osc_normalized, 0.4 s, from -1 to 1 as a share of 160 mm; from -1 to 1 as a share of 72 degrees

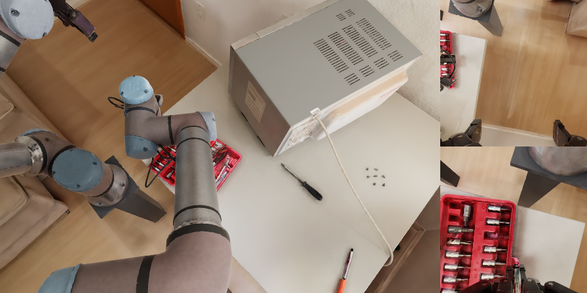R 244 285 72, 0 0 -100, -28 96 0, 9. L 250 533 374, 18 4 -98, -22 97 0, 88. Camera 160 -116 928, 24 26 -93, 74 -67 0

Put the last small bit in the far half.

[-0.095, -0.142, -0.011, 0.004, 0.000, 0.568, 1.00, 0.000, 0.000, 0.000, 0.000, 0.000, 0.000, -1.00]
